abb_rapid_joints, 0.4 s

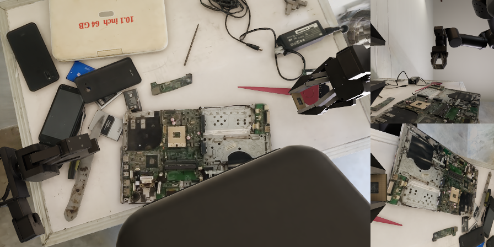R joints 44 -46 -31 -137 -7 20 82, 231 -265 111, 2 68 -74, 100 -5 -2, 36. L joints -45 71 -76 -97 -60 -51 48, 299 159 135, 0 -100 0, -1 0 -100, 48. Camera 153 19 758, 18 -7 -98, -37 -93 0
T_ROB_R: MoveAbsJ [43.7,-46.3,-30.7,-137.1,-6.7,19.9,82.0], vmax, fine, tool0;
T_ROB_R: g_MoveTo 36.4;
T_ROB_L: MoveAbsJ [-44.7,70.9,-75.8,-96.8,-60.4,-50.9,48.4], vmax, fine, tool0;
T_ROB_L: g_MoveTo 47.5;

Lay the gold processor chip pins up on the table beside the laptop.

T_ROB_R: MoveAbsJ [49.8,-47.0,-36.8,-137.1,-0.3,18.3,84.4], vmax, fine, tool0;
T_ROB_R: g_MoveTo 30.4;
T_ROB_L: MoveAbsJ [-44.9,71.2,-75.6,-96.8,-60.4,-50.9,48.3], vmax, fine, tool0;
T_ROB_L: g_MoveTo 48.0;
